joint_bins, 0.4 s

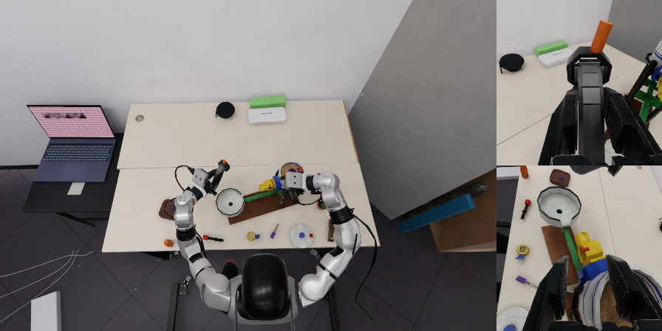R joints -104 -62 59 25 48 28 77, 343 -75 286, 19 77 -60, 97 -6 24, 38. L joints -58 42 14 2 -27 68 -44, 409 154 259, 75 -62 -21, -62 -78 10, 22. Camera 20 39 1116, 44 0 -90, -2 -100 -1

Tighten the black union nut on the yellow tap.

128 141 130 127 128 130 119 124 141 129 114 126 124 96 95 32
